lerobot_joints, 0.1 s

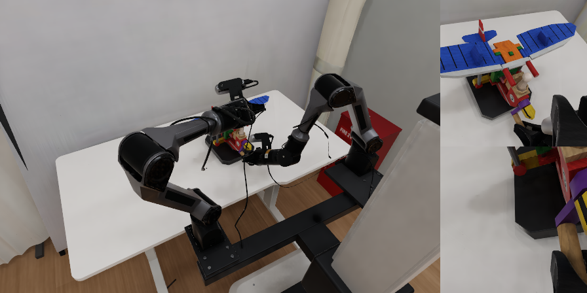R joints 76 124 -45 70 -48 6, 234 20 78, 75 26 -60, 5 -94 -34, 14. L joints -71 59 -42 56 39 -84, 207 77 344, 69 -46 -55, -41 -88 22, 15. Camera -392 449 840, 66 -33 -68, -45 -89 0
{"right_j1.pos": 75.6, "right_j2.pos": 123.7, "right_j3.pos": -45.0, "right_j4.pos": 69.6, "right_j5.pos": -48.4, "right_j6.pos": 5.8, "right_grip.pos": 14, "left_j1.pos": -71.1, "left_j2.pos": 59.2, "left_j3.pos": -41.7, "left_j4.pos": 56.2, "left_j5.pos": 39.4, "left_j6.pos": -84.2, "left_grip.pos": 15}

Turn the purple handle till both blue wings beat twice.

{"right_j1.pos": 74.8, "right_j2.pos": 123.5, "right_j3.pos": -42.2, "right_j4.pos": 66.2, "right_j5.pos": -49.1, "right_j6.pos": 9.3, "right_grip.pos": 11, "left_j1.pos": -71.1, "left_j2.pos": 59.2, "left_j3.pos": -41.7, "left_j4.pos": 56.2, "left_j5.pos": 39.4, "left_j6.pos": -84.2, "left_grip.pos": 15}
